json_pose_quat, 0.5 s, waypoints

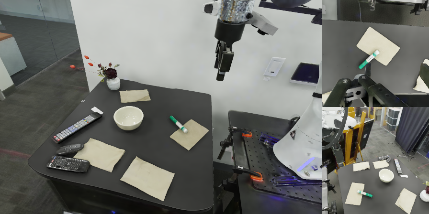R 348 -50 333, -6 -4 -100, -6 100 -4, 75. Camera 450 513 608, 11 -77 -63, -98 -20 7
{"arm": {"position": [0.348, -0.050, 0.333], "rotation": [0.029, 0.028, -0.999, 0.018], "gripper": 0.075}}

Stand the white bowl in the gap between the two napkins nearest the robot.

{"arm": {"position": [0.438, -0.026, 0.296], "rotation": [0.022, 0.018, -0.999, 0.036], "gripper": 0.071}}
